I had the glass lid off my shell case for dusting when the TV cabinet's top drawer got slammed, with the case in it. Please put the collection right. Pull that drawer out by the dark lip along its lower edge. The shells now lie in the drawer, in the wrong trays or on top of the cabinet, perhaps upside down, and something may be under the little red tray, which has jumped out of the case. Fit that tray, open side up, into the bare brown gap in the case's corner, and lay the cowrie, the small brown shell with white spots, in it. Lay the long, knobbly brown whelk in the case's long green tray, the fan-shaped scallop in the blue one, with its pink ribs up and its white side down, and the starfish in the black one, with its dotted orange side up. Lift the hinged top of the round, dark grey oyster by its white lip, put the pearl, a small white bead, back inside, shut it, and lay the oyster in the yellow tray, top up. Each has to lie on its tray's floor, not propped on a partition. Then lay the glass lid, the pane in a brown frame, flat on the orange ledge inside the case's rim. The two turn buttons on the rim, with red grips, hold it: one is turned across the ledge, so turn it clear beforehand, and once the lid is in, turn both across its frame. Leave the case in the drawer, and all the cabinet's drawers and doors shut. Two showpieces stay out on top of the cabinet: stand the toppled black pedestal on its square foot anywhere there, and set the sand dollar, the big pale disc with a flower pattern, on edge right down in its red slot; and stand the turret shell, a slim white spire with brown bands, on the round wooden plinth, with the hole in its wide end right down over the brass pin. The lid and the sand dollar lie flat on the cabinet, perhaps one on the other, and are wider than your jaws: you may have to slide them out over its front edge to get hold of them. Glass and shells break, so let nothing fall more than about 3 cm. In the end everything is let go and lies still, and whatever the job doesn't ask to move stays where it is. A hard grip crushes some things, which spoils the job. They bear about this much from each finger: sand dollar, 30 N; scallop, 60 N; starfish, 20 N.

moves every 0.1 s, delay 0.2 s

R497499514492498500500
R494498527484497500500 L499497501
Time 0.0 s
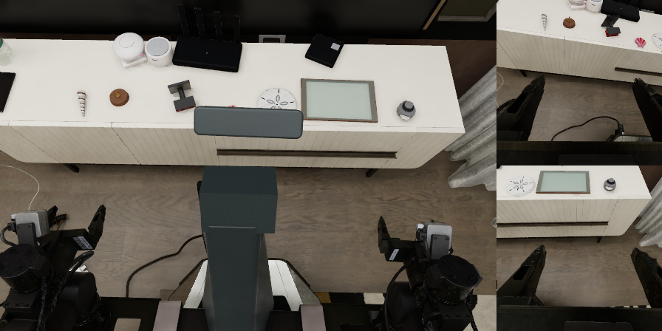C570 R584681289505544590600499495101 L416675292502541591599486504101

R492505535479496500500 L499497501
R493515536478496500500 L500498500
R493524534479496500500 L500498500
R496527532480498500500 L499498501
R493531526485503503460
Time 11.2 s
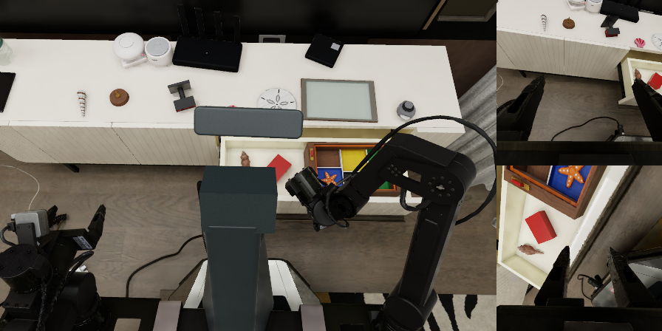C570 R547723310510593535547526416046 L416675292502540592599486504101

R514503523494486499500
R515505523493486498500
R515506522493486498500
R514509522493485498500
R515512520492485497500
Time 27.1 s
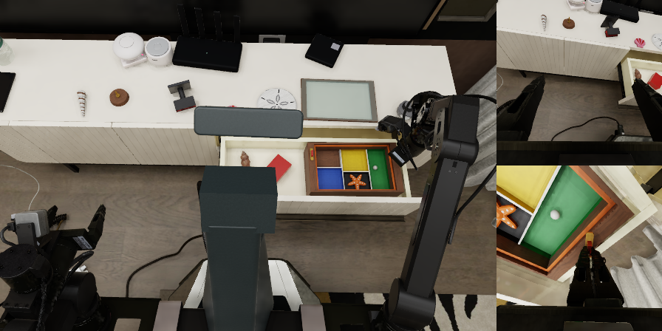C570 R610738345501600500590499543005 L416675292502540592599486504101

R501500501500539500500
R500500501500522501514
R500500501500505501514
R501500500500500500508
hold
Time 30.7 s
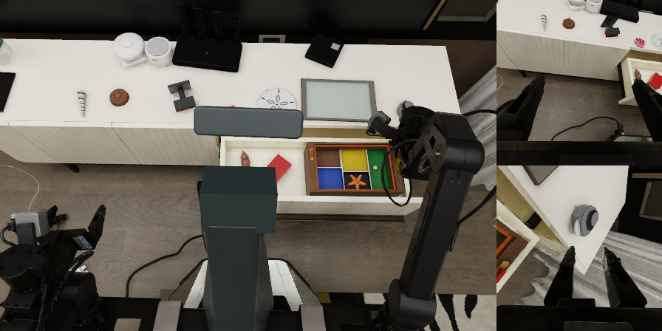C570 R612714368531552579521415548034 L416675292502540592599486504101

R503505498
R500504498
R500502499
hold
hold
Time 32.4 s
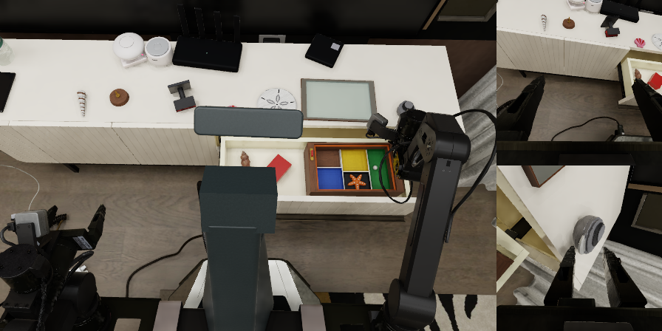C570 R615723373532552580518414548034 L416675292502540592599486504101

R503479512
R504478514
R505478517
R505479518
R506482520
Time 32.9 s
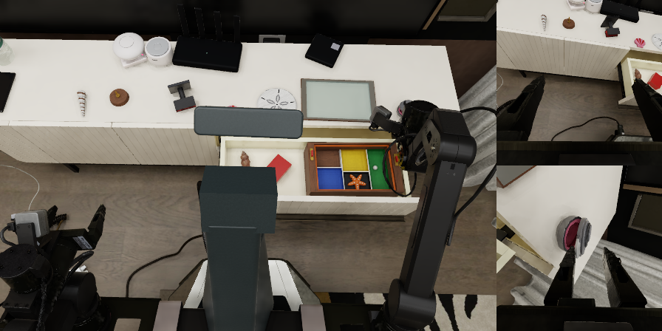C570 R616717378531552580518415549034 L416675292502540592599486504101

R506485520
R504489514
R504493512
R504496511
R504496511
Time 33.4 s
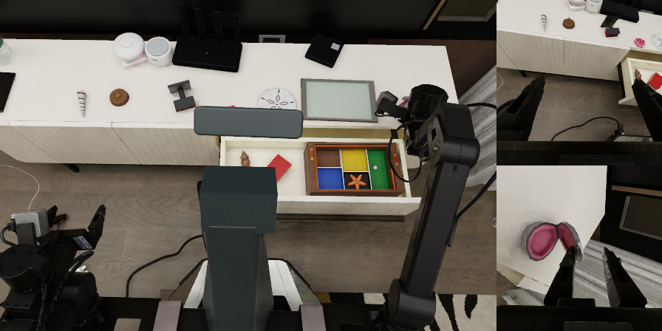C570 R619711385531551580518414548034 L416675292502540592599486504101

R503499507
R502501507
R502501507
R503501508
R503501508
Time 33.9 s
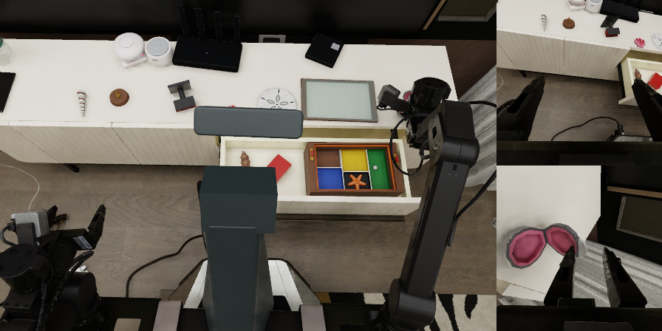C570 R620710389532550581518413547034 L416675292502540592599486504101

R502501506
R501500503
hold
hold
hold
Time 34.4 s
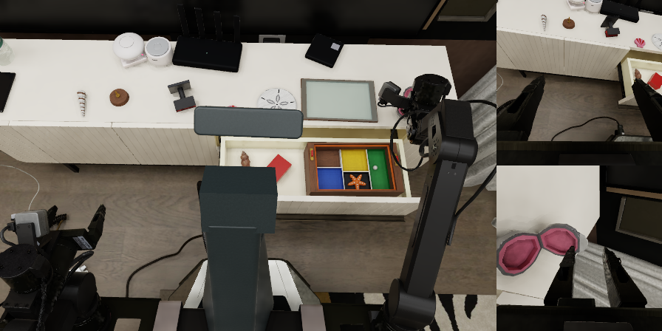C570 R621710391532550581518413547034 L416675292502540592599486504101

R497489492
R494478482
R490483474495499501508
R487489473491498503508
R486503472486498505505
R485512472484498505500
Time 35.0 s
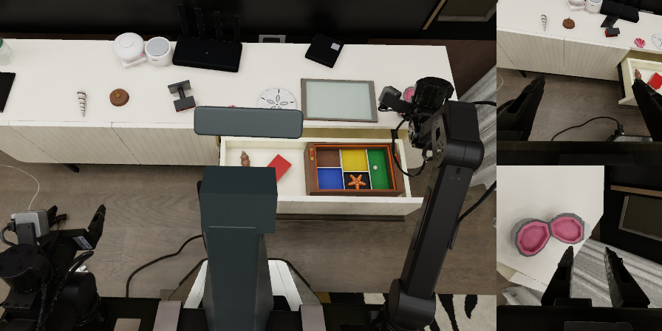C570 R617709381529560575521420556041 L416675292502540592599486504101

R485517473483498505500
R485519472482498505500
R484519473482498505500
R484517475483498505500
R484517475483498506500
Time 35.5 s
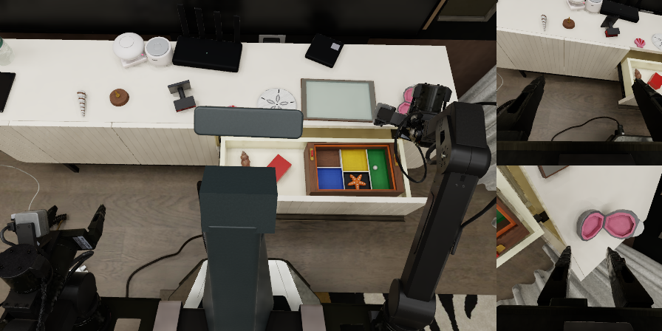C570 R611720366521583552526444578042 L416675292502540592599486504101

R485519475483498506500
R485520474482497505500
R485523473482497505500
R485522475483498506500
R487520478485499505500
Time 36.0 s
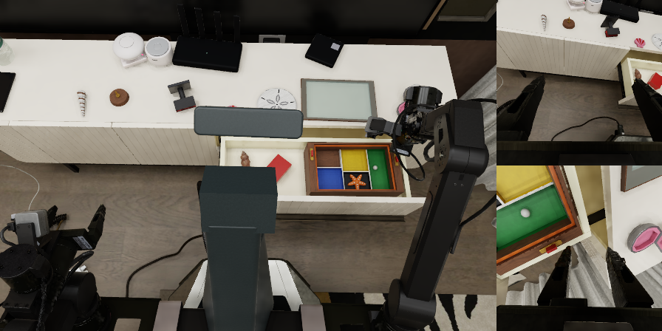C570 R605728354511595529528469591042 L416675292502540592599486504101

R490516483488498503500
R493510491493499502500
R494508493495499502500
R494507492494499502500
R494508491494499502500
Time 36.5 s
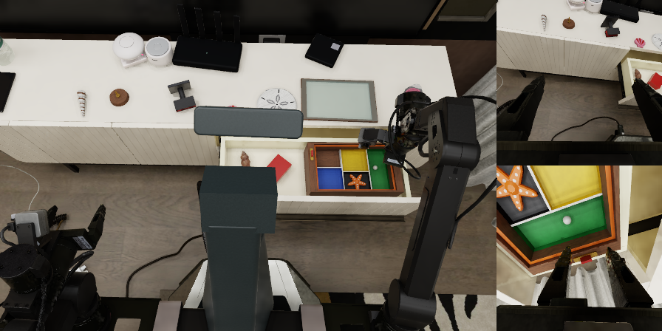C570 R601734347505599512528487595042 L416675292502540592599486504101

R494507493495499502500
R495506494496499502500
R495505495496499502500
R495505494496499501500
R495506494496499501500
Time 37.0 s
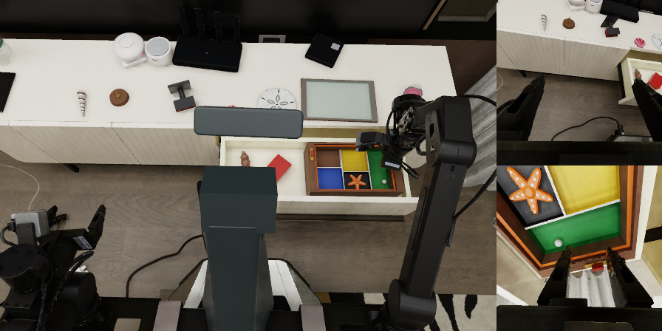C570 R599737343502600503528496596042 L416675292502540592599486504101

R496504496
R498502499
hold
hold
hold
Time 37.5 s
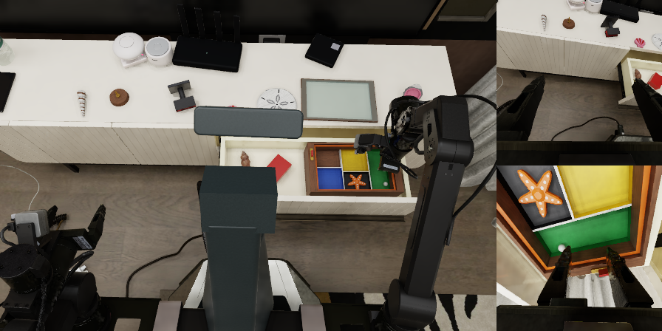C570 R598738342501600500527499596042 L416675292502540592599486504101

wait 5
R503500492498494497500
R505500484496488494500
R505500481495488493500
R504499485496490494500
R503498490498492495500
R501498494499496498500
R501498495500497498500
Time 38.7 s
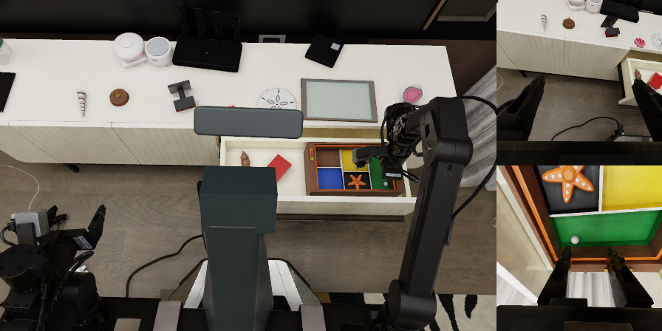C570 R600740334511599493509506599042 L416675292502540592599486504101

R503498495499495497500
R503498493499494497500
R502498493499495497500
R502498493499495497500
R501498496500497498500
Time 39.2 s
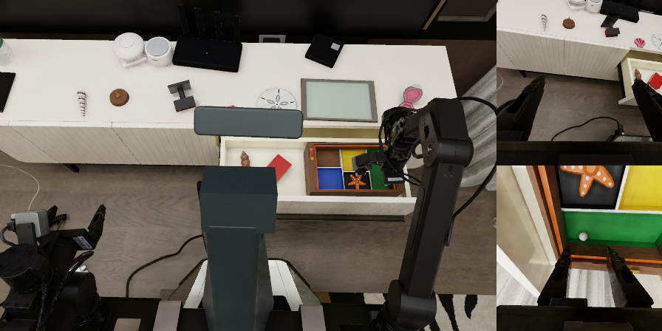C570 R601740331516598491501509600042 L416675292502540592599486504101

R501498499
R501498501
R501498501
R501498501
R501498501
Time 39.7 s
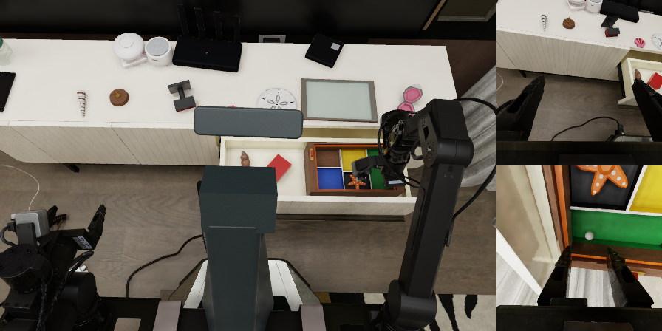C570 R601740330517598490498510599042 L416675292502540592599486504101

hold
hold
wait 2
R502508500500500500481
R503514500499500499481
R504516498499500499490
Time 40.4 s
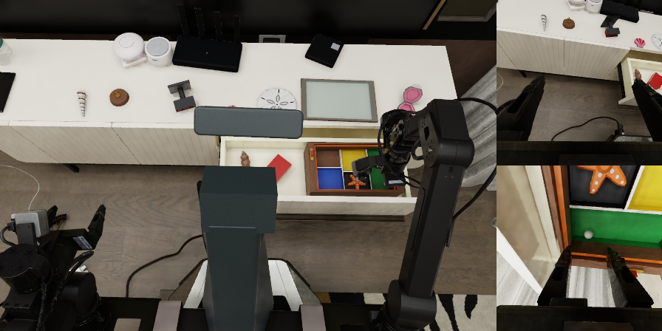C570 R601740331518598492498508600029 L416675292502540592599486504101

R502513496
R501511497
R501511497
R502512497
R502511496
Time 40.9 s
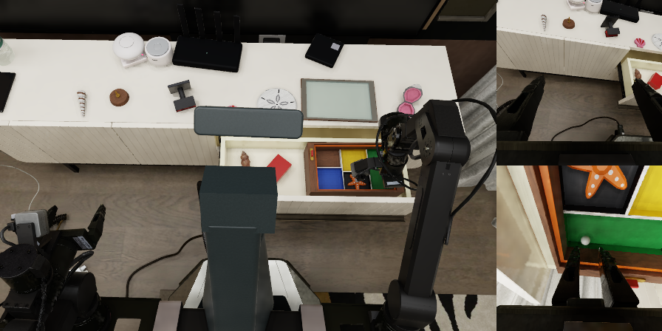C570 R602744331519598492498508600024 L416675292502540592599486504101

R502511496
R502511496
R502509497
R501506497499500501486
R500504498499500501486
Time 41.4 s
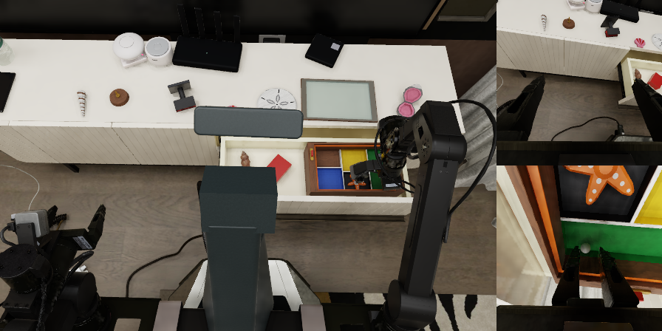C570 R602748331519598492497509600024 L416675292502540592599486504101

R500503498499500501493
R500502498
R500502498
R500502498
R500502498
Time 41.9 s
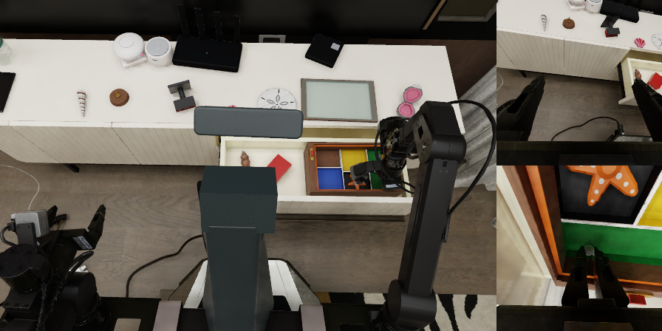C570 R603748330518598492497509600012 L416675292502540592599486504101

R500502498
R500502499
R500502499
R500502498
R500502498
R500502498
R500502499
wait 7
R497486501
R495472502
R495464510503501500500
R497459521507501499500
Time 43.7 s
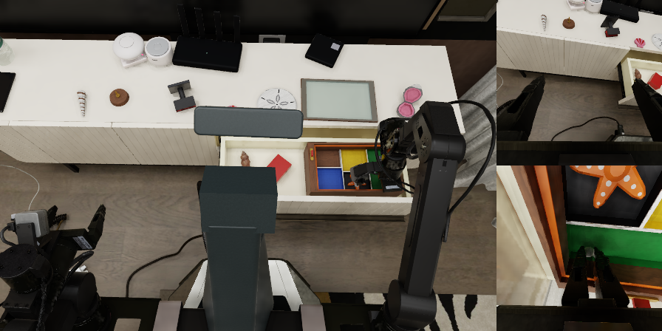C570 R602747327517598487497513599012 L416675292502540592599486504101

R502465530512503500500
R505471535516505501500
R509476537517506501500
R511477538517507500500
R511477538517507500500
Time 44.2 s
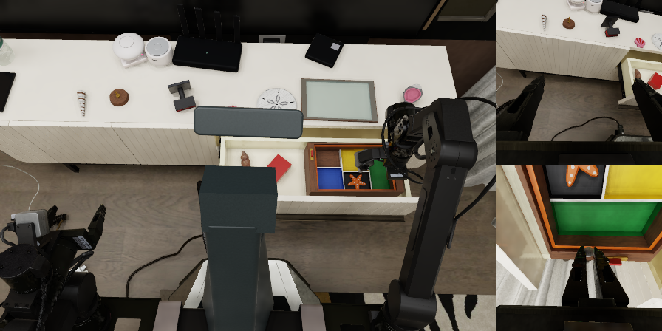C570 R603735338516599502504498600012 L416675292502540592599486504101

R510477537517506501500
R511477537517506501500
R511477537517506500500
R511477537517506500500
R510477536517506500500
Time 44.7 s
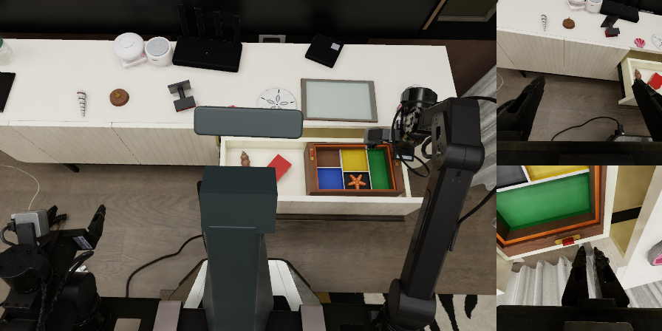C570 R608728355516596525515473595012 L416675292502540592599486504101

R507483523511504500500
R505484520509503500500
R506484521510504500500
R506484523511504500500
R504488515507502500500
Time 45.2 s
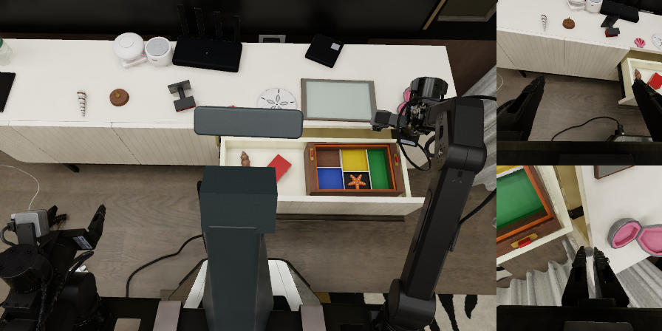C570 R612722366518590541523456587012 L416675292502540592599486504101

R503490512505502500500
R503490512505502500500
R503490513506502500500
R503490511506502500500
R503491510505502500500
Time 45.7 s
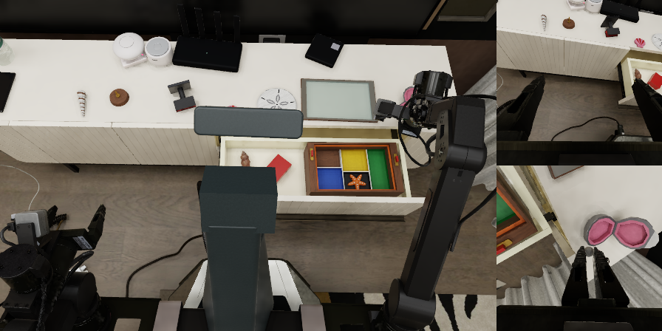C570 R614719372519585548527448581012 L416675292502540592599486504101

R502491509504501500500
R502491510505501500500
R502491509505501500500
R502493506503501500500
R501494503
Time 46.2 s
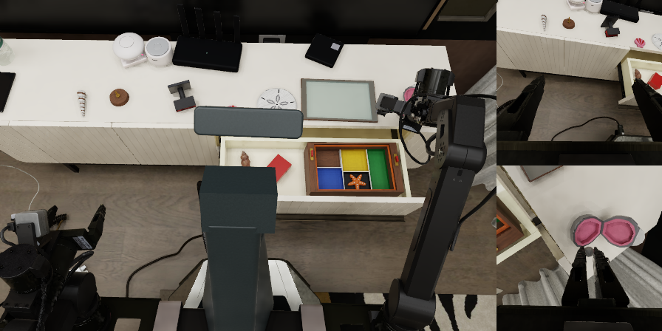C570 R615717375520583552528444578012 L416675292502540592599486504101

R500494503
R500494503
R500494503
R500494502
R500494502
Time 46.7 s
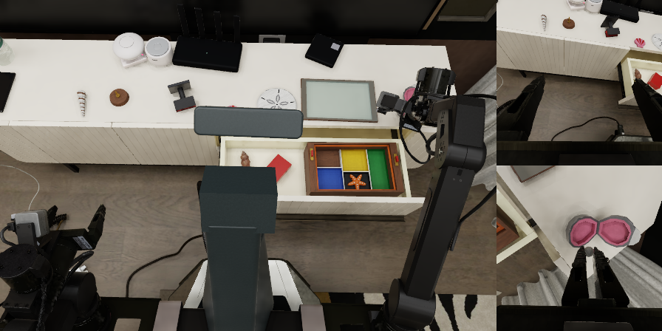C570 R615717376520582553529443577012 L416675292502540592599486504101

R500496501
R500497501
R500498501
R500498500
hold
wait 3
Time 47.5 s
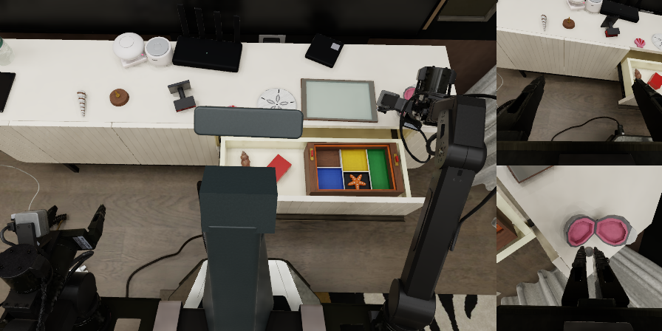C570 R615716376520582553529443577012 L416675292502540592599486504101

hold
R501507504500499499500
R502512508
R502512507
R502515504499499500500
R501515504
R501513504499498500500
R500511502
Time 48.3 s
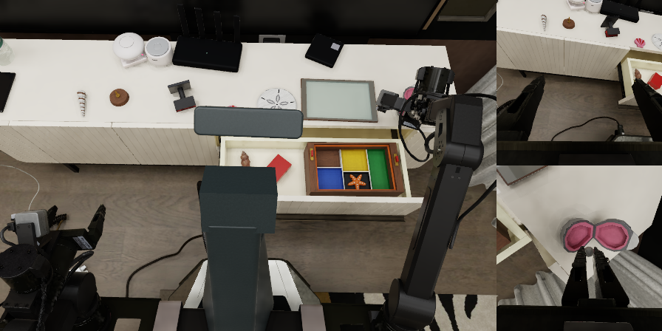C570 R616719379521581554528442576012 L416675292502540592599486504101

R500510501
R500510501
R500508501
R500509500
R499510500
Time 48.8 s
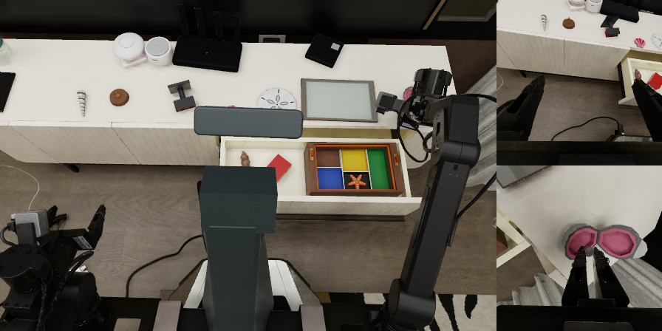C570 R617723380520582554527443577012 L416675292502540592599486504101

R499509500
R499507499499500500505
R499505499499500500505
R499503499
R500503499
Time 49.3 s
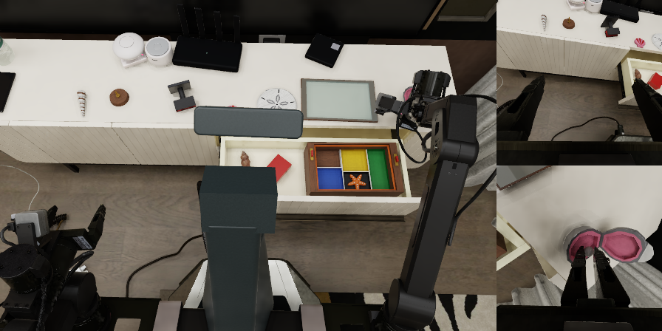C570 R617724380520582554527442577015 L416675292502540592599486504101

R500503499
R500503499
R500502499
hold
hold
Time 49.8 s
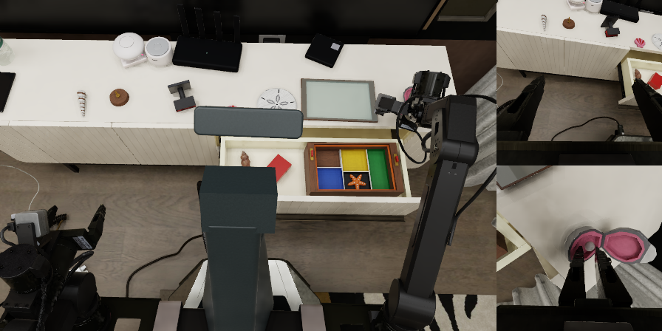C570 R617725380520582554527443577016 L416675292502540592599486504101

hold
R500495500
R500490500
R499486501
R499483502
R501472507502500500515
R503463511502500500515
R506463521502499500508
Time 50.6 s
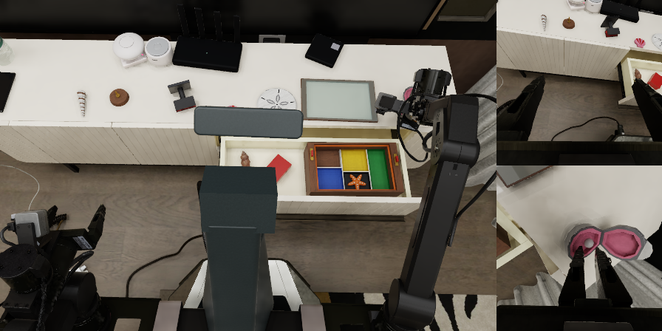C570 R616722379520583552527445579022 L416675292502540592599486504101

R509467528
R510484530
R510502529
R505518513
R501525499
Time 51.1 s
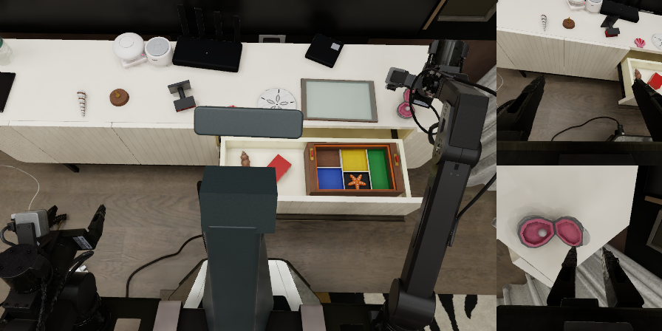C570 R620708391520581555526441577030 L416675292502540592599486504101

R497518485
R494506480
R492498478
R492497477
R493498479
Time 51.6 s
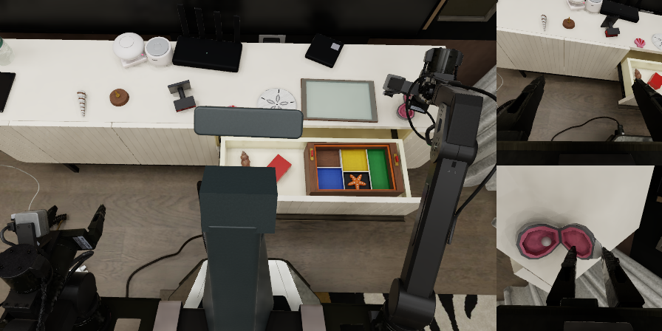C570 R620715387520582554526442577031 L416675292502540592599486504101

R493499482
R493500484
R493499486
R495499491
R496501495
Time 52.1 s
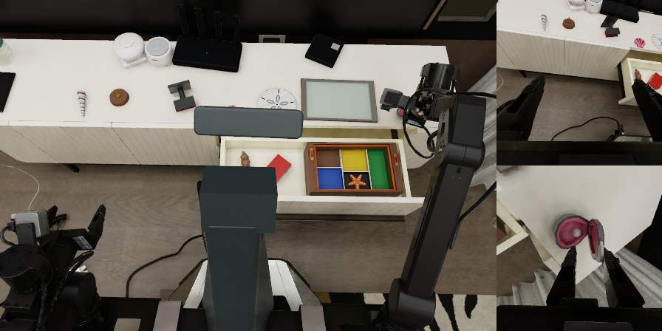C570 R617718377520583553527444578031 L416675292502540592599486504101

R497504498
R497505498
R497504496
R497503494
R497502493
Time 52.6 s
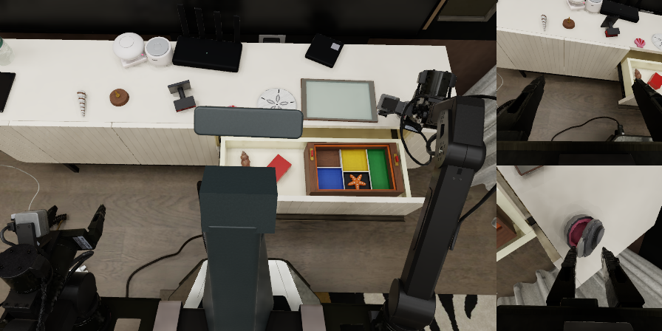C570 R616719375520582553526443578031 L416675292502540592599486504101

R497501493
R497498496
R497497499
R498497501
R498497501
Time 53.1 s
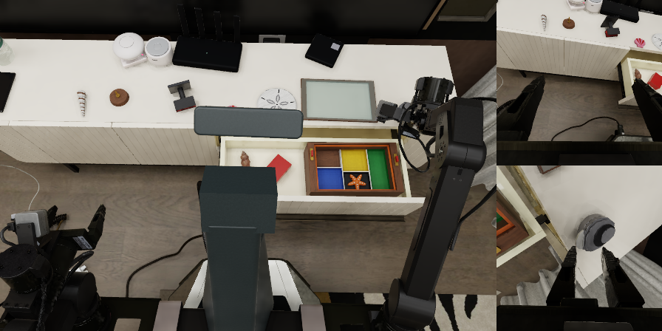C570 R615722372520583553527444578031 L416675292502540592599486504101

R498497501
R499497501
R499497501
R499498501
hold
hold
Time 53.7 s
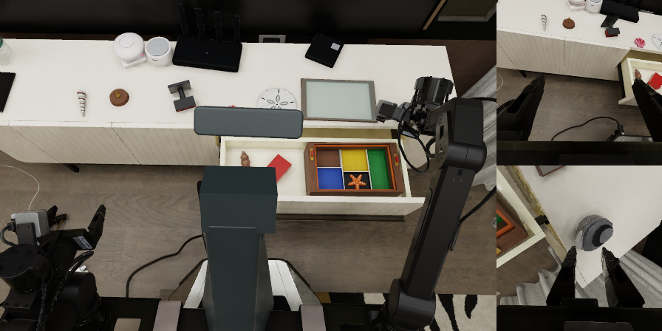C570 R615721373520582553527443578031 L416675292502540592599486504101

hold
R501488502501501500536
R501475504501502501536
R502478505502508505522
R502486506504514508500
R501496503502515509500
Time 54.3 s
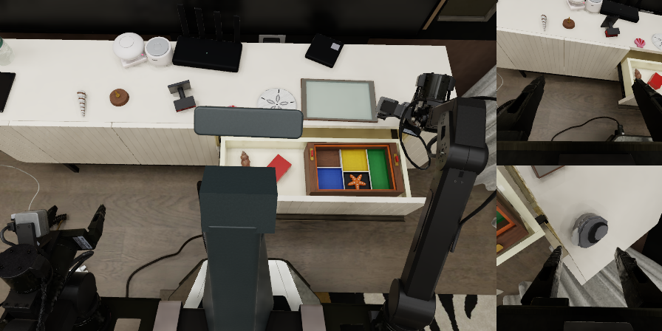C570 R614715374520582554533443575066 L416675292502540592599486504101

R502501501501515510500
R502502502502516510500
R502504502501516510500
R502505502501515510500
R502504502501515509500
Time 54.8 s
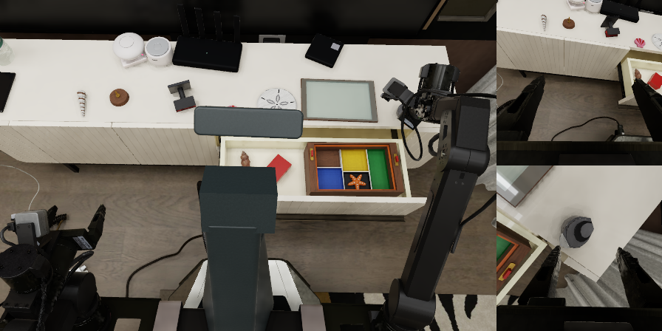C570 R615713375520582553563448558066 L416675292502540592599486504101

R503505501501516510500
R502505502501516510500
R503505502501516510500
R503505503501515510500
R503506503501515510500
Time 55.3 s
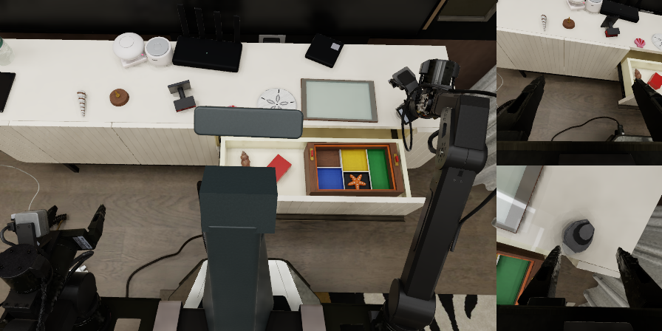C570 R615713376520584551585459533066 L416675292502540592599486504101

R503506502501516510500
R503506502501516510500
R503506502501516510500
R503506502502515510500
R503506502501515510500
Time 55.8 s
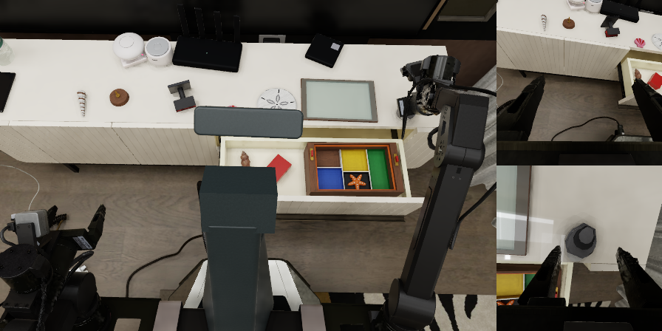C570 R616714378520585549597475504066 L416675292502540592599486504101

R503506502501516510500
R503505503501516510500
R502506502501516510500
R503506502502516510500
R502505501501508506500
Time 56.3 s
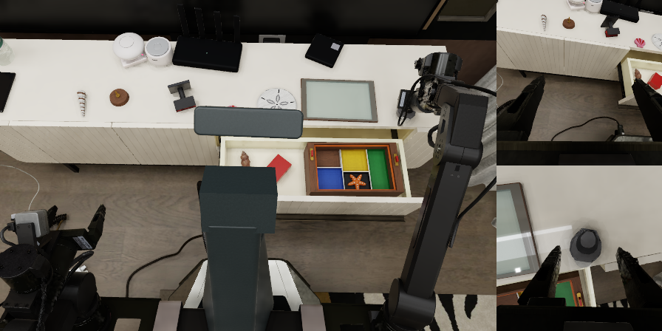C570 R616715380518586548596494475066 L416675292502540592599486504101

R503505499
R502504499
R502503499
R501503499
R502503499
R501503499
hold
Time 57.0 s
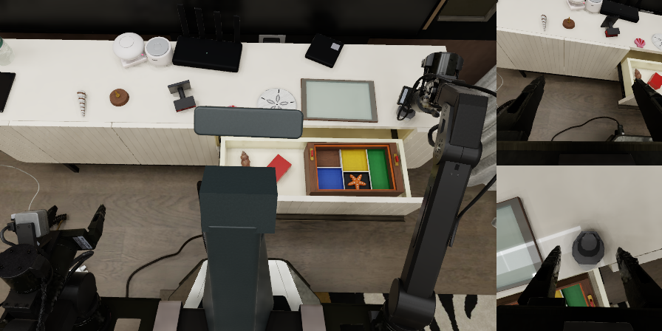C570 R616716380517586548595499467066 L416675292502540592599486504101

hold
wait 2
R499508499499501500500
R499516497
R499519496
R499518496
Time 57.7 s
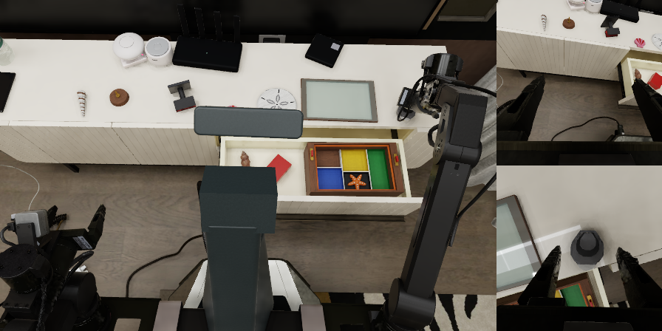C570 R617718380518586548594499467066 L416675292502540592599486504101

R499515498
R499511499
R499509499
R499508499
R499509500
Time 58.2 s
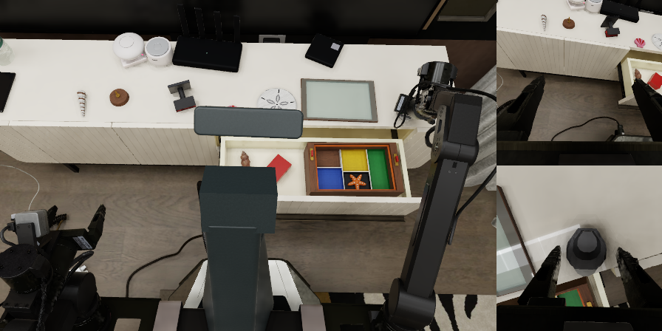C570 R617724379518587547594499467066 L416675292502540592599486504101

R499510499
R499508499
R499505499500501501478
R499502500500500500478
R499501500500500500488
